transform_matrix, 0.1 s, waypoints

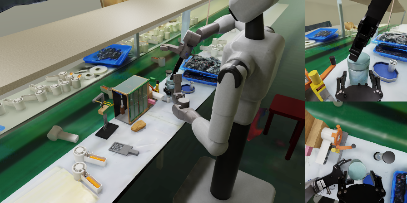R 437 -144 135, 35 11 -93, 31 -95 0, 69. L 429 -123 58, 64 -76 -13, -76 -65 0, 70. Camera -187 1022 825, 46 -69 -56, -84 -55 -1
right matrix: 0.886 0.308 0.347 0.437 0.288 -0.951 0.110 -0.144 0.364 0.003 -0.931 0.135; gripper: 0.069
left matrix: 0.087 -0.762 0.641 0.429 -0.095 -0.647 -0.756 -0.123 0.992 0.005 -0.129 0.058; gripper: 0.070

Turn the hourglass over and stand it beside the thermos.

right matrix: 0.852 0.310 0.422 0.451 0.278 -0.951 0.138 -0.175 0.444 0.000 -0.896 0.148; gripper: 0.064
left matrix: 0.089 -0.771 0.630 0.404 -0.111 -0.637 -0.763 -0.100 0.990 -0.002 -0.142 0.059
